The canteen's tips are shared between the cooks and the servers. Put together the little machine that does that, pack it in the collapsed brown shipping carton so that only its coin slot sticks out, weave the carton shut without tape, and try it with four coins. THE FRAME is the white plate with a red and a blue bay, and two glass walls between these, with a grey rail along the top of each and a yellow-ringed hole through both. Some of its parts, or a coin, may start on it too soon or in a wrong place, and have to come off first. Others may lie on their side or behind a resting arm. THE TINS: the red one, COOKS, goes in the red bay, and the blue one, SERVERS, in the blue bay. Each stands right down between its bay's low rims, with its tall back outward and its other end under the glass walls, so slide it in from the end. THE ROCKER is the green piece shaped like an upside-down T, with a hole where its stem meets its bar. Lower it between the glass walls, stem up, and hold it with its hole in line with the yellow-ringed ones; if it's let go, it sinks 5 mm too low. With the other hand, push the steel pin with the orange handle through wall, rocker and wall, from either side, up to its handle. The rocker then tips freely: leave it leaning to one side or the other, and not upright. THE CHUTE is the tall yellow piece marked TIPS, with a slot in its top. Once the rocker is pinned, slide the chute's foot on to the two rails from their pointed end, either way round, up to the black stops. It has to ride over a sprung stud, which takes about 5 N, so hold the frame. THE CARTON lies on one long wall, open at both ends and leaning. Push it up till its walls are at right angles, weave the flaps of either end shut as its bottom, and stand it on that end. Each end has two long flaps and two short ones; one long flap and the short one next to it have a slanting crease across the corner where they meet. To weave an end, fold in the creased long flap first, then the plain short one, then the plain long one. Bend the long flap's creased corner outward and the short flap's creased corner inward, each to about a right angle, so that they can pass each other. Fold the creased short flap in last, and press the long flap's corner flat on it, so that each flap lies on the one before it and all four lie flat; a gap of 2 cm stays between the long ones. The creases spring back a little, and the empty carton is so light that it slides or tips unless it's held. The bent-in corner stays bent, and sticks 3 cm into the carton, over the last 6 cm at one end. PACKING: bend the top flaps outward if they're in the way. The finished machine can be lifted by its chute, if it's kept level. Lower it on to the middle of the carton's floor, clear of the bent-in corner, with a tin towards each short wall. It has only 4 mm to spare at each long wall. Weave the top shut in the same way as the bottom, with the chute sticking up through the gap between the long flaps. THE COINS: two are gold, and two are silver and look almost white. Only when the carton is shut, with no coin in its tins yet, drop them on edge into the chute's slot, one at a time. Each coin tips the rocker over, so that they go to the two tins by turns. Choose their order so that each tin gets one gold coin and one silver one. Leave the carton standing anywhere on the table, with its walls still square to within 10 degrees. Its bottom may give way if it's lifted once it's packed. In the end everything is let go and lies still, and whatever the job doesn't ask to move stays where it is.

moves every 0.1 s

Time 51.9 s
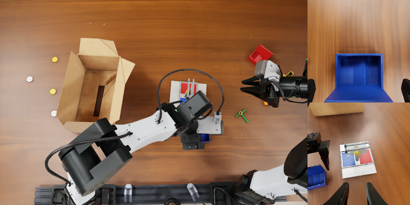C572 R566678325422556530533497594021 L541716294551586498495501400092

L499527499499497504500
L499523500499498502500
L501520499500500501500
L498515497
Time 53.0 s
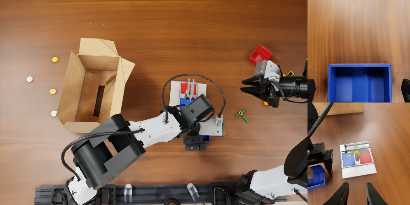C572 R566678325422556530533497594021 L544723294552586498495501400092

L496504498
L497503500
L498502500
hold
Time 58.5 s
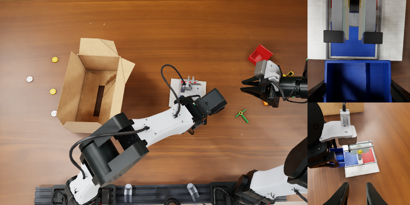C572 R566679325422556529533497594021 L535718315510593535599493490060

L501500505500502500490
L501502506499501500490
L501505507499502499490
L501509506
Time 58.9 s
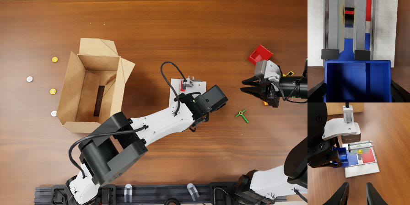C572 R566679325422556529533497594021 L537716318513592537599490491060

L498514504497502502490
L497515505496502503490
L495516507496502504490
L494513512499502504490
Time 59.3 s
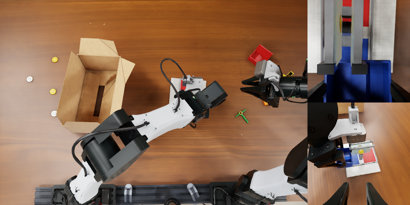C572 R566679325422556529533497594021 L537717320513592537599489491060

L494511518502501504490
L494512518504501504490
L493513517505500505490
L491514512506501506490
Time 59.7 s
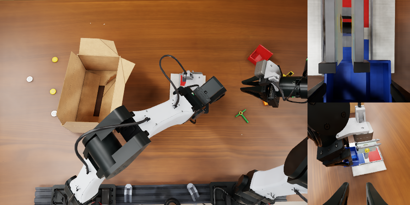C572 R566679325422556529533497594021 L538717325514590541599489490060

L491514509507501506490
L491516505506501505490
L489521498503502505490
L488521493501502506490
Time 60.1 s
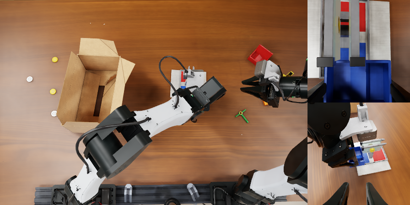C572 R566679325422556529533497594021 L539717329516586548599488490060

L488519492499502507490
L488517493498501506490
L489516493498502506490
L489516493498502506490
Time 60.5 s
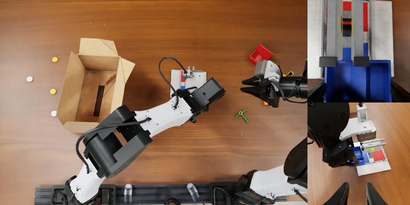C572 R566679325422556529533497594021 L538717329515586549599489490060

L489516493498502506490
L492514495498501505490
L495510496499501503490
L497508497
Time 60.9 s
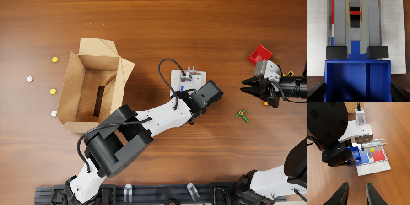C572 R566679325422556529533497594021 L536721328512587548599493489060

L498504498
L500503499
L500502499
L500502499
L500502499
L500502499
L500502498
L500502499
L500502499
L500502498
L500502499
L499505505489498501490
L498509511480497502490
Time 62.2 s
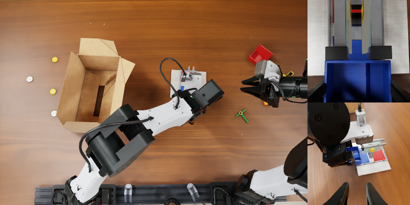C572 R566679325422556529533497594021 L535721328508589545599496489060

L501506519485497499490
L501504525495497497490
L499506518500499498490
L498507515502500500490
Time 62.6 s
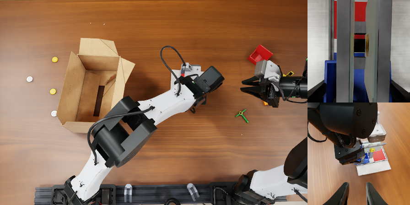C572 R566679325422556529533497594021 L536721334508591540600495492060

L497507514504500500490
L496508511504499500490
L498506505505500500490
L501503499505501500490
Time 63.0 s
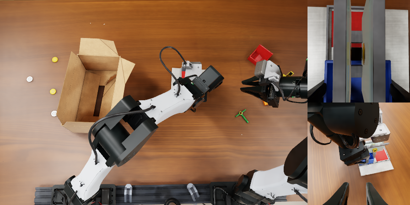C572 R566679325422556529533497594021 L537722338510588547599493491060

L499503496
L497503496
L497502496
L497502495
L497502496
L497502496
L497502496
L497502496
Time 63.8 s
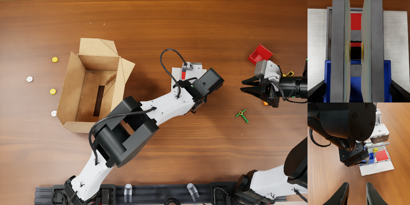C572 R566679325422556529533497594021 L537722338510586550599494491060

L497502496
L499501497
L499501497
L500501497
L500501497
L500501497
L500501498
L500501498
hold
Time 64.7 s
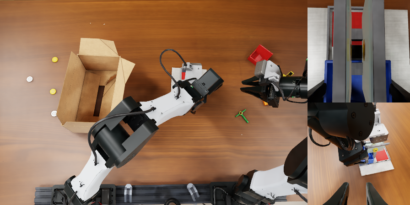C572 R566679325422556529533497594021 L537722338510586550599494491060

hold
hold
hold
R510511513486506495540 L500501499500500500514
R520523526473512490540 L500501499500500500509
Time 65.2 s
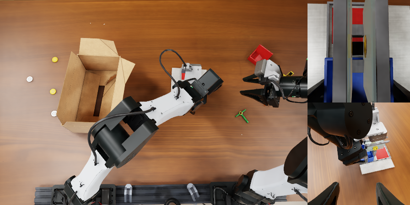C572 R568680326424559528536501593050 L537723337510587548599494490066

R528527538463520487540 L501499502
R530530539458527485533 L500498503
R530526537458533483521 L495499506501499499500
R529524534459538482506 L490499509500498499500
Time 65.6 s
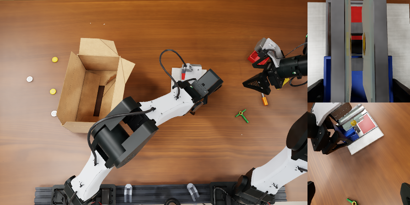C572 R577687337440578519559528576092 L537723336511587547599494489068

R528523533462542481500 L490499506
R527523531465545480500 L492499505502499500500
R527523531469547480500 L492498507503498500500
R528522531472549479500 L492497509502498500500
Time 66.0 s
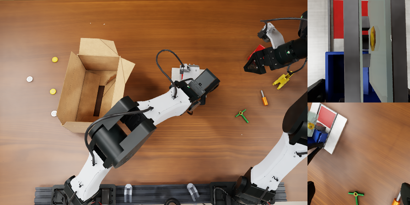C572 R585692346462592511589532533092 L536723335512588545599492489068

R529522533477551478500 L497499507502497501523
R529523534481553477500 L503501505502496502523
R530523536486554477500 L499485497503496503511
R531523537489555477500 L495470491504496502500
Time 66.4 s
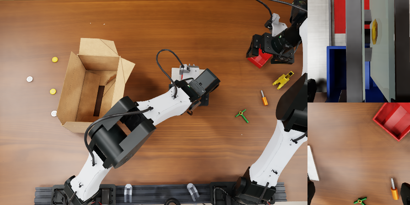C572 R592697354486599505597514480092 L534724333510590542599494490090

R532525539493555478500 L499446484503504499500
R532527541496554479500 L507421483502512495500
R527530530498541485500 L503409504502525488500
R522532520499528490500 L493413523501536484500
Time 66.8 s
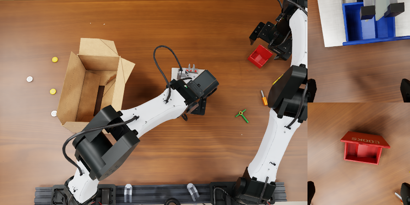C572 R599705364504600502578498438092 L529711322513595528597493477090

R514523511500515494500 L484427533503544482500
R510513509501508495500 L481437533506549480500
R508508506500504496500 L487443525513553477460
R507508504500502496500 L489445521517554474460
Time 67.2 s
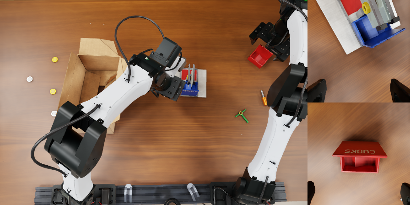C572 R600707366506600501573496431092 L517700328539591511578474443060

R506508505500501497500 L488444522526552471460
R506508504499501497500 L486445523531550469469
R505508503 L483444524538545468482
R504506502 L480444525543542468500
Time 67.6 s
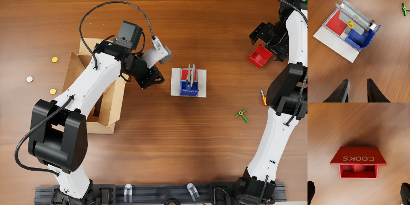C572 R601709366509600501572494431092 L507691334568573503538469413021

R502501501 L480447522542533475500
R501498501 L481451521539526481500
R500497501 L491460515530517489500
R500498501 L497466514524511493500
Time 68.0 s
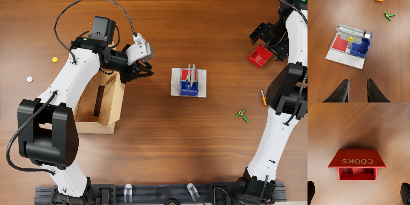C572 R602709367510600501572494431092 L501685336581558502513485402021

L502471514519506496500
L501473514516503498500
L500475515514501499500
R499502499 L499476516514501500500
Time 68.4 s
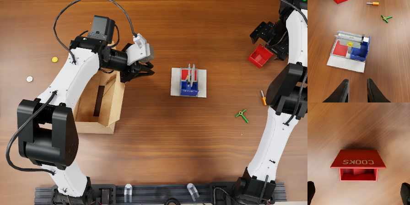C572 R602709367510600502572494430092 L501684336583556502509490401021

R499502499 L499478514512500500500
R499502499 L498483509509499500500
R499502499 L498490505505499501500
R499502499 L498497503
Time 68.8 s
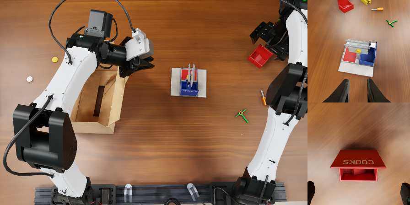C572 R602709367510600502572494430092 L501678339584554507508500400021

L499502502
L499503500
R499501499 L499502500
L500502499
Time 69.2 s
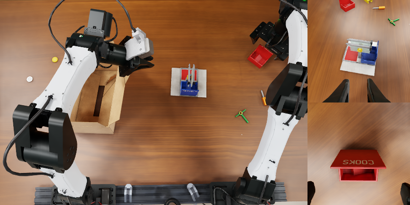C572 R602709367510600502572494430092 L501678340583555508509501400021

hold
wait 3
R501512502502498499500
R502524504504496498500
R502532498501497499500
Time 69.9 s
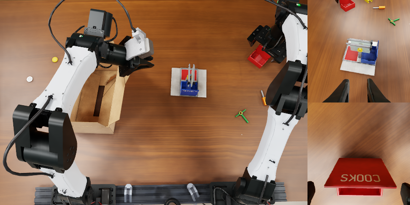C572 R602717368510599502572494431092 L501678340583555508509501400021

R502524495
R503514500501499499500
R503511500501501499500
R503506501
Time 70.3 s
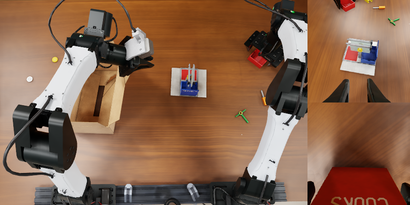C572 R602723368510599503573495431092 L501678340583555508509501400021

R503505498
R502503497
R502503498
R502503498
R503503498
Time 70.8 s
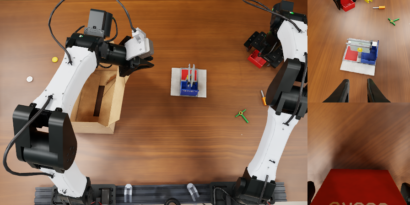C572 R602724368510599503572495431092 L501678340583555508509501400021

R502501498
R502499500
R501498500
R501498501
R501498501
R501498500
hold
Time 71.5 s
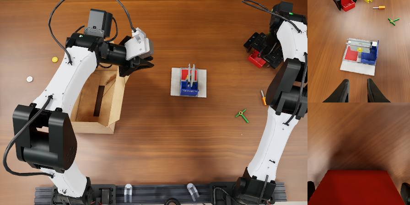C572 R602725367511599502572494431092 L501678340583555508509501400021

hold
R500498501
R500497501
R500498501500500500460
R500498501500500500460
R500497501501500500477
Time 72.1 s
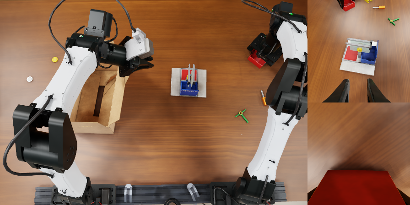C572 R602725367511599502572494431060 L501678340583555508509501400021

R500498501501500500489
R500498501500500500489
R500498501500500500489
R497476503502499500490
R493454504503497499490
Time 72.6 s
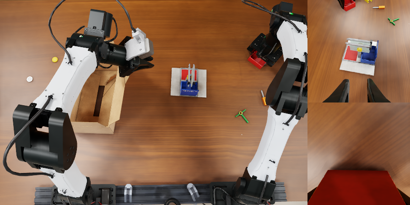C572 R602724366510600500572492431060 L501678340583555508509501400021

R471452507506492497490
R449456512509487496490
R426464507508479495490
R416474502506474495490
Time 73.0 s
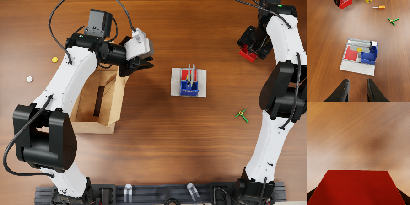C572 R586713368513599508581494442060 L501678340583555508509501400021

R419482497505472495490
R424483497505472494490
R426481497506473494490
R425480497507474495490
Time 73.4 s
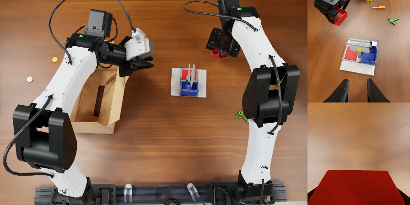C572 R560710368514598516594491468060 L501678340583555508509501400021

R425484497507477496490
R425490497506480497490
R450506490505487498490
R473520485505493499490
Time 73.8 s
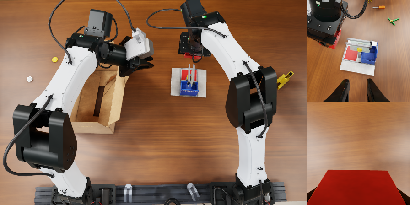C572 R537711367511596526599492487060 L501678340583555508509501400021

R496533479500497498490
R504532479497498497490
R504514490
R502501496
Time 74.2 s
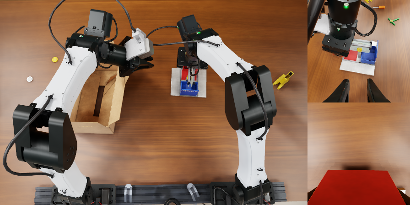C572 R538722361513597522599489489060 L501678340583555508509501400021

R500495500
R500494500
R500494500
R499494500
R500494500
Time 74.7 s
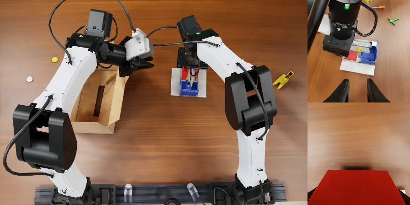C572 R538722361514596523599489489060 L501678340583555508509501400021

R499494500
R499496500
R499498500
hold
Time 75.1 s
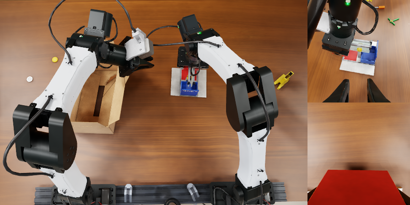C572 R538720361513596524599489490060 L501678340583555508509501400021

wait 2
R497508498499500500490
R495515497498499501490
R495510496
R496505494499499501490
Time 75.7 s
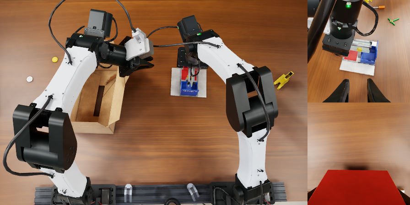C572 R538721362513596525599489490060 L501678340583555508509501400021

R496504490
R496503487499500500490
R494502483497500501490
R492502482496500503490
